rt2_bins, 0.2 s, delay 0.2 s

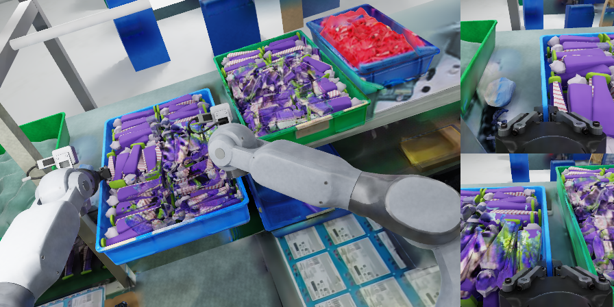R 789 68 450, 81 8 -58, 11 -99 1, 9. L 779 421 448, 81 9 -58, 11 -99 0, 9. Camera 1 7 1096, 75 6 -66, -12 -97 -22

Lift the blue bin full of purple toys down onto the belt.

0 128 128 128 129 128 129 255 128 128 128 128 128 129 255
